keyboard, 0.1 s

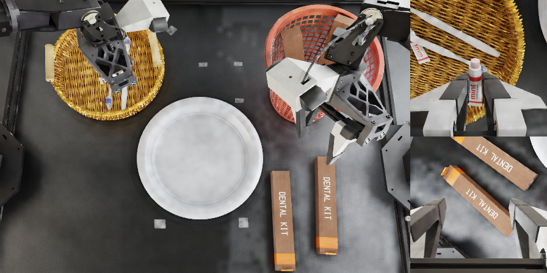R 176 579 156, -12 83 -54, -52 41 75, 57. L -166 688 332, 0 100 0, 49 0 -87, 10. Camera 803, 1 96 28, 100 -1 0

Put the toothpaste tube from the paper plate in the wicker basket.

R> a1 f15 s4 i2 q7 j2 L> a17 f8 w17 q3 x2
